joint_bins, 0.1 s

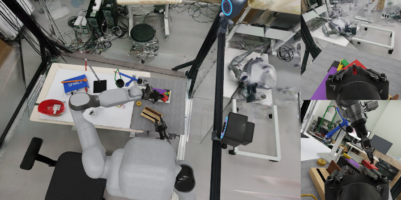R joints -103 72 14 124 -29 3 7, 369 -74 153, 94 33 -10, 34 -80 49, 32. L joints -29 -59 81 -93 -83 18 8, 536 -111 166, 26 -72 -65, -94 -34 0, 8. Camera 62 -32 1294, 36 2 -93, 10 -99 1

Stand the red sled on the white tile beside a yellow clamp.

128 128 128 128 128 128 128 92 132 133 124 123 117 128 104 0
